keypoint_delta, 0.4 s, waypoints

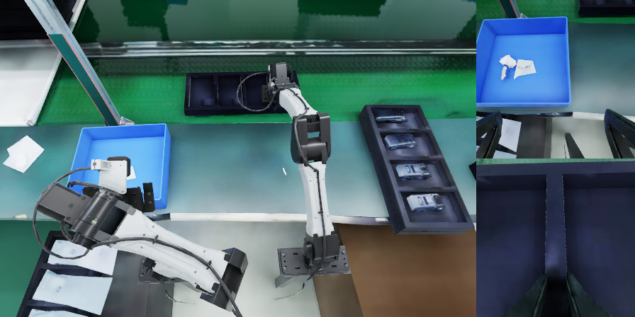R 148 825 795, -5 73 68, 100 2 5, 16. L -261 602 263, -10 70 71, 99 4 10, 98. Camera 859, 1 86 50, 100 -1 0

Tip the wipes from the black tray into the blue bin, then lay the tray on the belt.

R504522501522503498489502496 L500500500500500500500499500
